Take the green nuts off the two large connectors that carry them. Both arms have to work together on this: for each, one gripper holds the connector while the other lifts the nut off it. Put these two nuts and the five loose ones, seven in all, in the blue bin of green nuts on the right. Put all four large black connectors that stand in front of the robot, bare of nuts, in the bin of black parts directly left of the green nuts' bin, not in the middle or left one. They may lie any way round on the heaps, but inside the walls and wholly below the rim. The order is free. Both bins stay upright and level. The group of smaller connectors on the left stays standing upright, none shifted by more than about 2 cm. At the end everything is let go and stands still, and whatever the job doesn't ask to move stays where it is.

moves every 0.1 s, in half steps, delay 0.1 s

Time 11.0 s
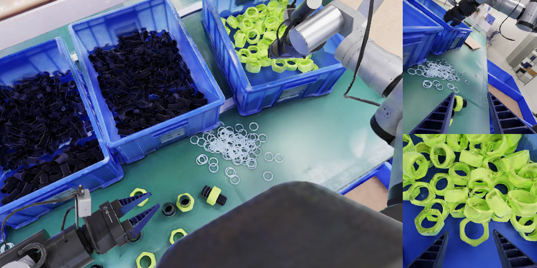C568 R562686396494588547599501511062e593607308 L471666278581508558551442437048e438654178

R484390431498480496500
R478404414495478497500
R467432396495474497500
R461448386496474495500
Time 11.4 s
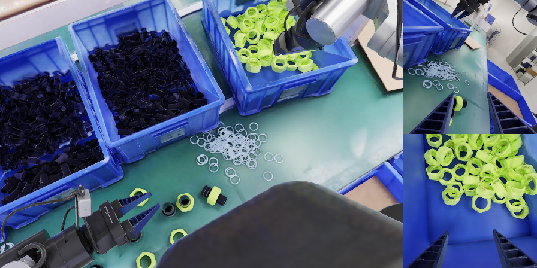C568 R557665380488589544597500526062e604594303 L471666278581508558551442437048e438654178

R457478374492472493488
R454492375494472494488e528472475
R454512370494470494493e521486480
R452520374494470494500
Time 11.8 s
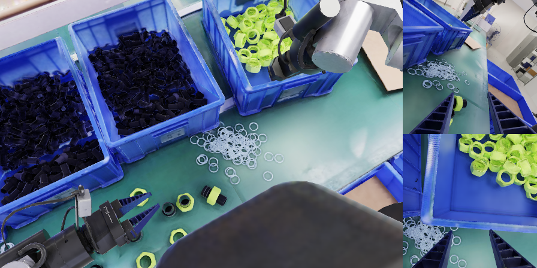C568 R547663354483591538590498544051e611587298 L471666278581508558551442437048e438654178

R451532376491470495500
R454538379493470496500
R454550379491470495500
R454554379492470493500
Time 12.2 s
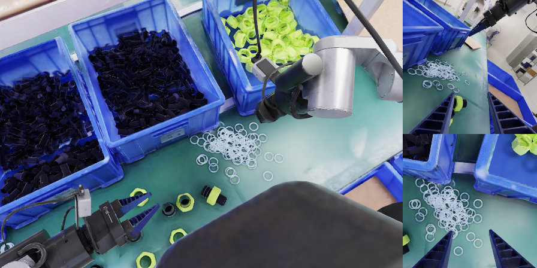C568 R537670330479593529578498562051e610591298 L471666278581508558551442437048e438654178

R452556383491472495500
R451558384490472494500
R453562388486474492500e439602523
R453566388483476490500e428604517
